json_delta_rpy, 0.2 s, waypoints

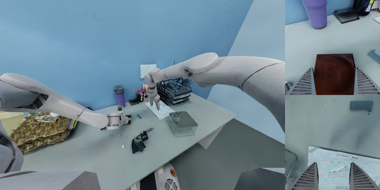R 504 -100 98, 16 -19 -97, 77 64 0, 79. L 419 195 27, 70 3 -72, 5 -100 0, 96. Base. Camera -120 26 603, 86 0 -50, -1 -100 -1

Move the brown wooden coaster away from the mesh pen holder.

{"right": {"position": {"x": -0.9, "y": 0.3, "z": 0.2}, "rotation": {"roll": 0.0, "pitch": 0.2, "yaw": -0.6}}, "left": {"position": {"x": -2.0, "y": 2.0, "z": -6.0}, "rotation": {"roll": -0.1, "pitch": -0.1, "yaw": -0.2}, "grip": 0.76}, "base": {"forward": -0.4, "left": 0.1, "turn_left": 0.1}}
